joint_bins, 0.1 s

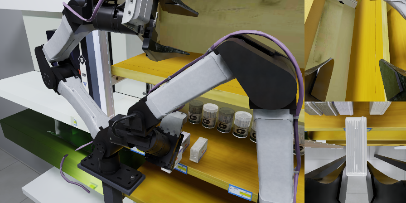R joints 95 103 63 -54 48 97, 79 73 54, 74 1 -67, 0 -100 -2, 29. L joints -96 35 69 -39 -23 62, 75 33 426, 29 -95 -8, -44 -6 -90, 84. Camera -388 -174 499, 76 49 -43, 54 -84 0

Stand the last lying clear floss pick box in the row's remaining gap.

128 127 127 129 128 127 54 128 128 128 128 128 128 247
